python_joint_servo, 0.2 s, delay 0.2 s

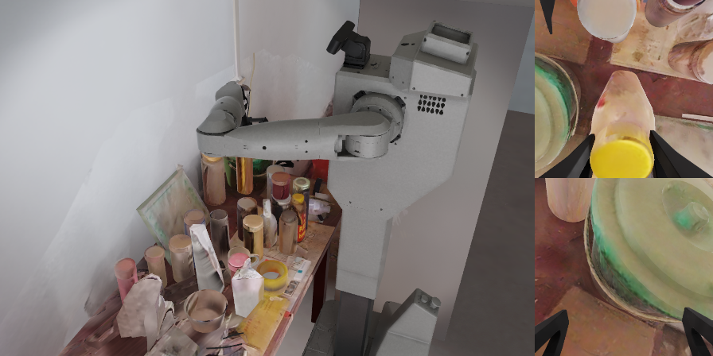R joints 26 -8 0 130 32 -46 27, 439 -235 187, 78 2 -63, 32 -87 37, 90. L joints 88 23 -98 -94 6 -11 83, 508 -69 317, -17 -3 -98, -16 99 0, 42. Camera -231 1540 1373, 31 -77 -56, -93 -37 0
right.servo_j([0.451, -0.146, -0.003, 2.262, 0.556, -0.810, 0.480])
right.gripper.move(0.090)
left.servo_j([1.538, 0.404, -1.717, -1.640, 0.097, -0.194, 1.440])
left.gripper.move(0.042)

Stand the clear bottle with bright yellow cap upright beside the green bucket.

right.gripper.move(0.089)
left.servo_j([1.437, 0.354, -1.703, -1.568, 0.005, -0.207, 1.425])
left.gripper.move(0.025)
